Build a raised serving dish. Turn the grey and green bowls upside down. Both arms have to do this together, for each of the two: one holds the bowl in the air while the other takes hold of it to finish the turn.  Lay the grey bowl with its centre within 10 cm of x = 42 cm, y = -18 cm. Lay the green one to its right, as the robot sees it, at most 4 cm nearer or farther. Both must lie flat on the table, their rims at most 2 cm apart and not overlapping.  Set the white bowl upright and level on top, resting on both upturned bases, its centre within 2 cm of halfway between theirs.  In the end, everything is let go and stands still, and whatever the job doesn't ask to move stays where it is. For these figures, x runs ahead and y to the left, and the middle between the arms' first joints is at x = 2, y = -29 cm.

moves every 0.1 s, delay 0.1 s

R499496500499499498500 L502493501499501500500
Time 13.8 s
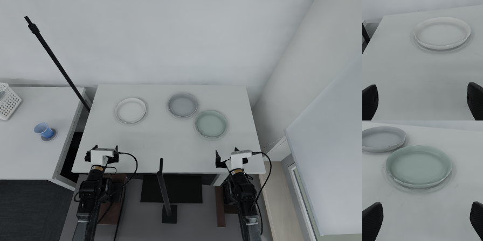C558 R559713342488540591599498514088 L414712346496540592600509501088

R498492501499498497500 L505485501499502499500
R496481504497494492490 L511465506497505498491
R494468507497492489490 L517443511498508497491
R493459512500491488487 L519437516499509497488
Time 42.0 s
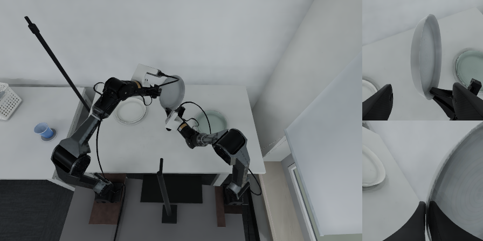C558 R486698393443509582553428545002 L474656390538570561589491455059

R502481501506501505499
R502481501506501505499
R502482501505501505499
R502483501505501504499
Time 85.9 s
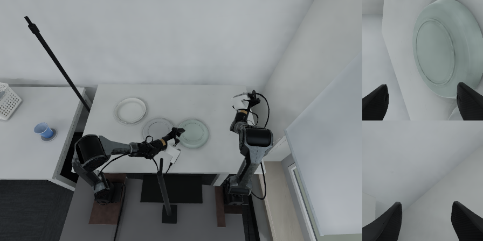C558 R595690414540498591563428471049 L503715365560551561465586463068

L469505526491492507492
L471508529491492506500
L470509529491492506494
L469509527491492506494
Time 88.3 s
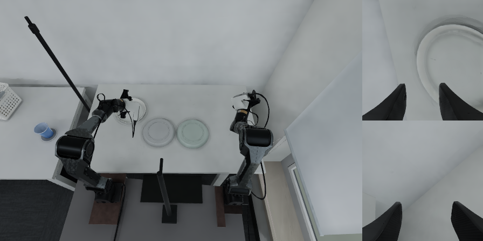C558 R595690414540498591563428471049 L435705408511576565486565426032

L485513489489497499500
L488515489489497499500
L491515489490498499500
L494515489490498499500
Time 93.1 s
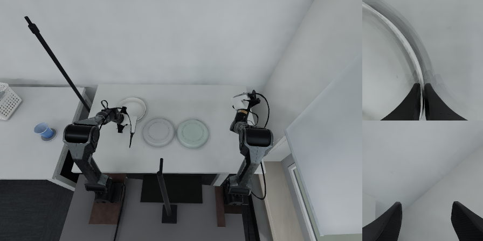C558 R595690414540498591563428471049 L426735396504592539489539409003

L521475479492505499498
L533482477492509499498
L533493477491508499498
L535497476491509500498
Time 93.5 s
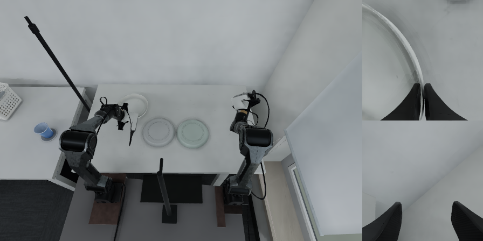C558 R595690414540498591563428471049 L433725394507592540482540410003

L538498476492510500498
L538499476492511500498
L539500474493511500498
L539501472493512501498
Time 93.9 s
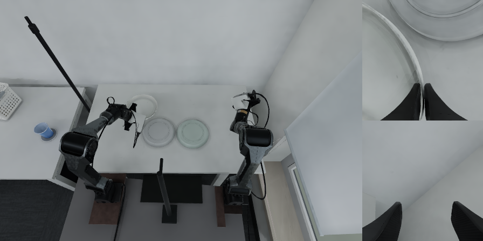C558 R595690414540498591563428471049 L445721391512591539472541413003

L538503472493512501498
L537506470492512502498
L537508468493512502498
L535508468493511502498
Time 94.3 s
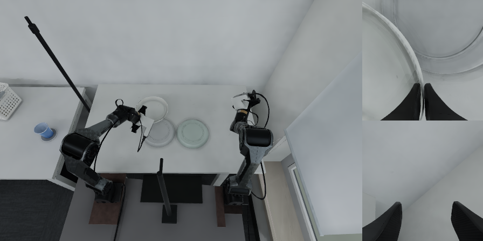C558 R595690414540498591563428471049 L459720385517591538460541418003

L534511467493511502498
L533514465493512502498
L530515466494511503498
L528517464494511503498
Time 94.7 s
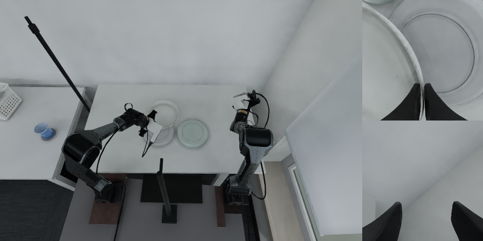C558 R595690414540498591563428471049 L471720378522591535450542424003

L524518465493510504498
L518519467493509504498
L512519470492507504498
L508520472492506505498
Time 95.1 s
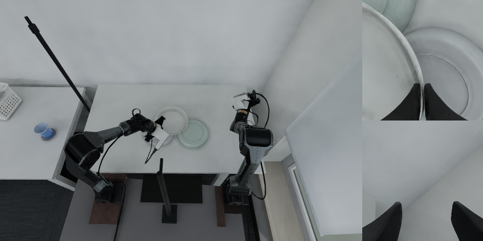C558 R595690414540498591563428471049 L480721370526591533442542430003

L505519474492504505498
L502519477492503505498
L500519479492503505498
L498519480492503506498
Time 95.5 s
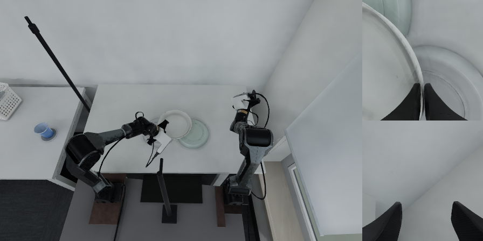C558 R595690414540498591563428471049 L483722366527591531439541432003

L497518482493502506498
L498515487495501504498
L498511493497501503498
L496511494497501503498
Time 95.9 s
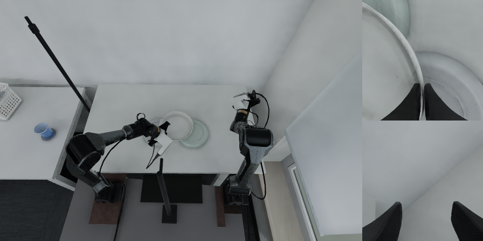C558 R595690414540498591563428471049 L484722366528591531439542433003

L495512492496501504498
L494514490495501505498
L493514489494501505498
L493514489494501505498
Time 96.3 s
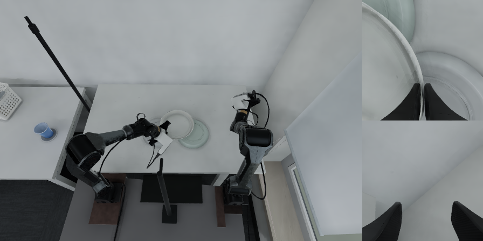C558 R595690414540498591563428471049 L485722366529590533439544434003

L493514489494501505498
L493514489494501505498
L493514489494500505498
L493514489494500505498
L494513489494500505498
L494513489494500505498
L494513490494500504498
L494513490494500504498
L494512490494501505498
L494512490494500505498
L494512490494500504498
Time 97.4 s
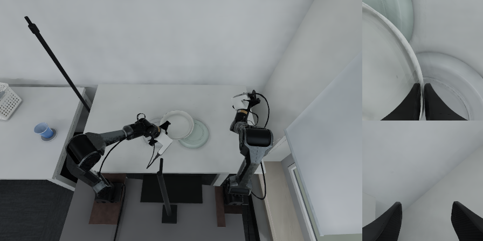C558 R595690414540498591563428471049 L485722366529590532438543434003

L494512491495500504498
L494512491495500504498
L494512491495500504498
L494511491495500504498
L495511491495500504498
L495511491495500504498
L495511491495500504498
L495511491495500504498
L495511491495500504498
L495510492495500503498
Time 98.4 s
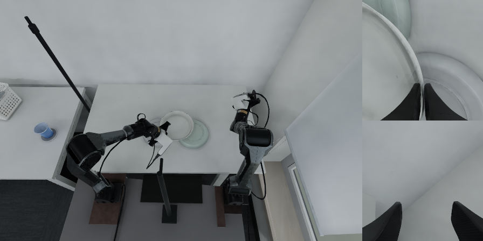C558 R595690414540498591563428471049 L484723365528591531438541433003

L495507494496500503498
L497504496
L498502497
L499502498
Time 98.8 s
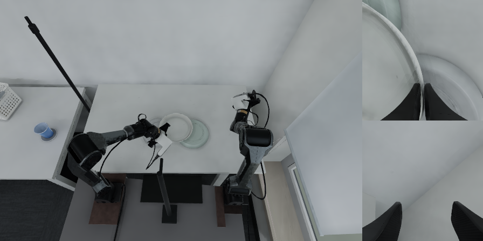C558 R595690414540498591563428471049 L483725364526592529437538433003

L499502498
L499501498
L499501498
L499501498
L499501498
L499501498
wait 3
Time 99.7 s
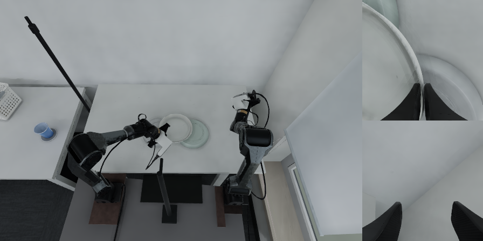C558 R595690414540498591563428471049 L483725364525593528437537432003

hold
L501504500
L501507501501500499498
L501512501
L501516502502500498498
L502516503503500498498
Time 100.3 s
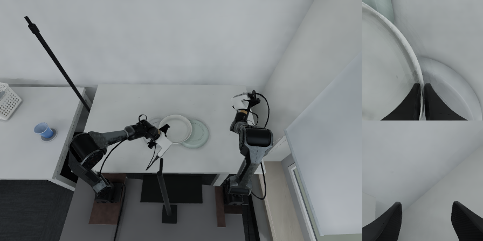C558 R595690414540498591563428471049 L483729363525593527437537432003

L502514503503500498498
L502509503503500498498
L501507502
L500505501
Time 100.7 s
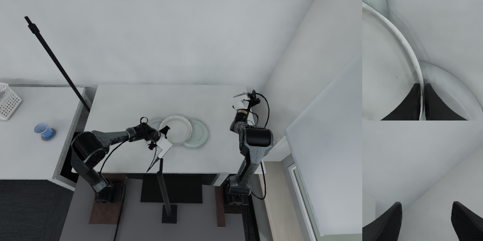C558 R595690414540498591563428471049 L483731364527592529438540433003

L500505500
L500504499500501500518
L499504499500501500518
L499504499500500500512
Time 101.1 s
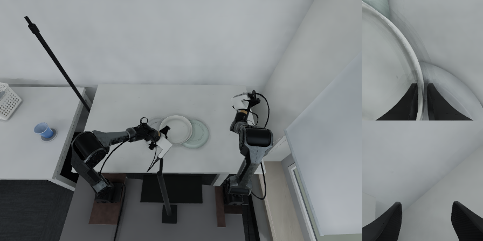C558 R595690414540498591563428471049 L484731364527591530438540433019

L498504499
L498504499
L498505499
L498504499
L497501498
L496498497
L494489495
L491480492
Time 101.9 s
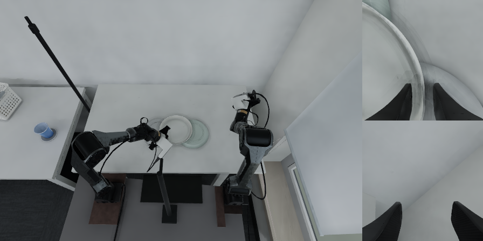C558 R595690414540498591563428471049 L484731364528591530438541433020

L493466494502500499509
L495456497503500498509
L500447503505500496516
L503443506506500495513
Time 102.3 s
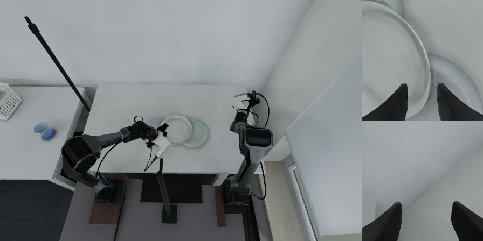C558 R595690414540498591563428471049 L483718363530590532439544434035

L503450507506500496513
L502457506505500497508
L500471505504500498506
L499480504503499498500
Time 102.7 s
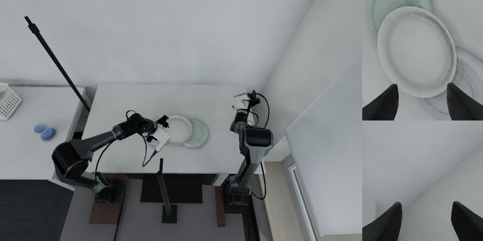C558 R595690414540498591563428471049 L485704365535586536441550437048

L499489503
L498493503
L498495503
L499496503
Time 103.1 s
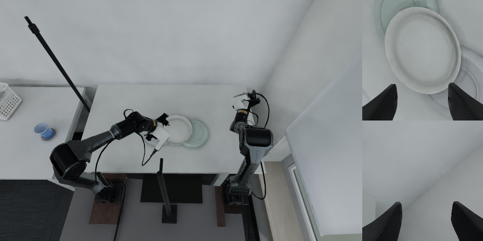C558 R595690414540498591563428471049 L485701365535586537442551437050

L499496503
L499496503
L499496503
L499496503
L499497503
L499498502
L499499502
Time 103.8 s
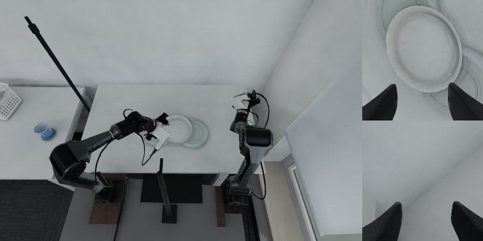C558 R595690414540498591563428471049 L485701365535585538442552437050

hold
hold
hold
hold
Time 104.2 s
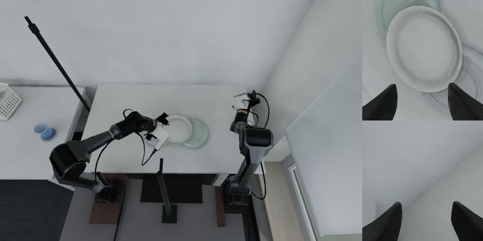C558 R595690414540498591563428471049 L485701365535585538442552437050

hold
hold
hold
hold
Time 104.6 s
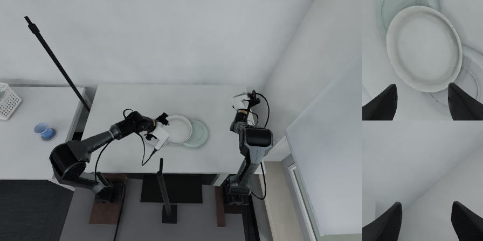C558 R595690414540498591563428471049 L485701365535585538442552437050

hold
hold
hold
hold
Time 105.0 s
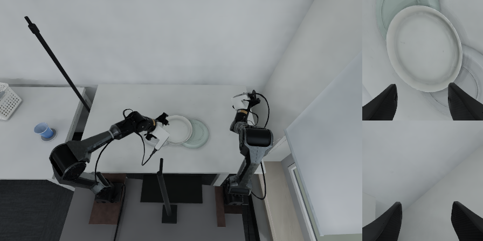C558 R595690414540498591563428471049 L485701365535585538442552437050

done
